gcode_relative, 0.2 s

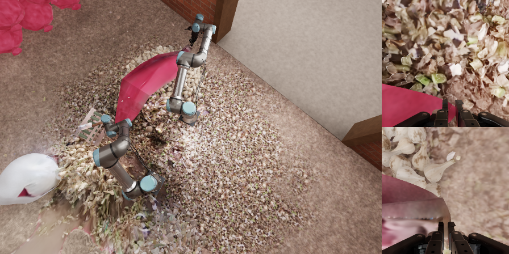R 349 -1085 122, 8 37 -93, -19 -91 -38, 9. L 591 108 67, 3 16 -99, 20 97 17, 14. Camera -276 161 1927, 12 -23 -97, -89 -46 0

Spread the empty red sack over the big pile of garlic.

T1 G91 G1 X-0.4 Y0.6 Z-3.7 A0.6 B0.0 C0.0 S0.2
T2 G91 G1 X-0.2 Y-1.6 Z-4.5 A-0.4 B0.3 C0.0 S0.2
